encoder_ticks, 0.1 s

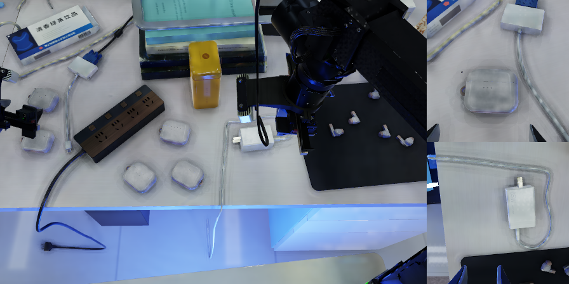R joints 22 97 96 -83 -8 -62, 294 -162 162, 0 14 -99, 100 -9 -1, 23. L joints 13 101 56 -2 25 26, 440 326 52, 66 -28 -70, -38 -92 1, 71. Camera 21 -2 688, 43 -7 -90, -11 -99 3
2297,3151,3136,1106,1957,1338,23,2194,3201,2685,2023,2330,2340,71

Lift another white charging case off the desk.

2297,3151,3136,1106,1957,1338,22,2193,3201,2685,2027,2340,2341,72
